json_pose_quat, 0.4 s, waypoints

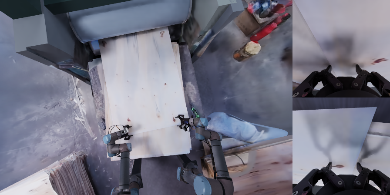R 577 -260 114, 7 65 -76, -100 5 -5, 88. L 581 236 114, -4 -64 -77, 99 -12 6, 88. Camera 778 36 1390, 10 -2 -99, -21 -98 0
{"right": {"position": [0.577, -0.260, 0.114], "rotation": [0.266, -0.652, 0.674, 0.222], "gripper": 0.088}, "left": {"position": [0.581, 0.236, 0.114], "rotation": [0.246, 0.710, 0.615, -0.239], "gripper": 0.088}}

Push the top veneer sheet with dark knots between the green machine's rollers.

{"right": {"position": [0.609, -0.262, 0.113], "rotation": [0.265, -0.654, 0.673, 0.223]}, "left": {"position": [0.605, 0.234, 0.114], "rotation": [0.244, 0.710, 0.616, -0.239]}}
